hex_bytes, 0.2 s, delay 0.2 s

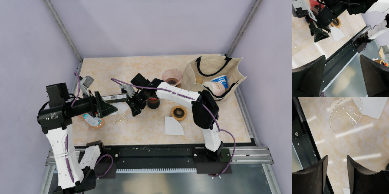R -97 820 389, -63 77 -13, 31 41 86, 38. L -172 590 305, 77 38 51, 62 -61 -49, 70. Camera 942, -3 86 51, 100 4 0

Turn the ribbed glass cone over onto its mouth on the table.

82D7FC84E7DF81E800916800800800800800800339
